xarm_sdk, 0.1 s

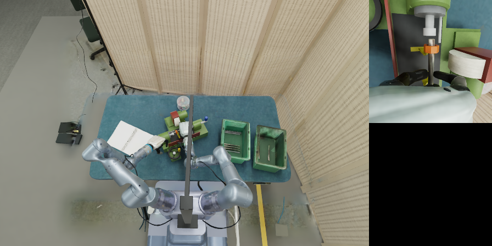R 496 50 127, 31 15 -94, 85 41 34, 9, tips 1 107 99, -20 120 129, -26 79 87, -42 75 79, -59 69 78. L 329 163 169, -18 -36 -91, 86 -52 3, 44, tips 4 86 123, 21 126 146, 30 69 105, 44 68 91, 58 62 77. Camera -152 -7 1407, 48 3 -88, 3 -100 -2
right.set_servo_cartesian([495.7, 50.2, 127.4, 160.0, 0.1, 115.7])
right.set_gripper_position(73)
right.move_thumb(1.1, 106.8, 98.9)
right.move_index(-19.8, 119.7, 129.4)
right.move_middle(-26.0, 78.6, 86.8)
right.move_ring(-41.6, 74.5, 78.7)
right.move_little(-58.9, 69.0, 77.6)
left.set_servo_cartesian([329.3, 163.3, 169.4, 177.9, 23.9, 58.1])
left.set_gripper_position(360)
left.move_thumb(3.6, 86.5, 123.4)
left.move_index(21.3, 126.0, 145.6)
left.move_middle(29.7, 68.6, 105.3)
left.move_ring(44.0, 68.0, 90.9)
left.move_little(58.1, 62.1, 76.6)

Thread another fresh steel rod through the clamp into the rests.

right.set_servo_cartesian([495.8, 50.2, 121.9, 159.9, 0.2, 115.9])
right.set_gripper_position(0)
right.move_thumb(1.0, 106.7, 99.4)
left.set_servo_cartesian([329.7, 164.0, 169.4, 177.8, 23.8, 58.0])
left.set_gripper_position(424)
left.move_thumb(3.4, 87.3, 122.5)
left.move_middle(29.7, 68.6, 105.2)
left.move_little(58.1, 62.1, 76.5)
